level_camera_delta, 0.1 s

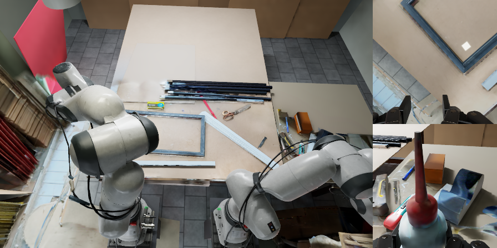R 829 1109 381, -7 44 89, 100 1 7, 53. L -456 929 568, -1 100 0, 69 1 -73, 45. Camera 1169, 2 87 50, 100 -3 0

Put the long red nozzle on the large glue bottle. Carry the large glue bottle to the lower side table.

R502517500500500500460 L500500500500500500500
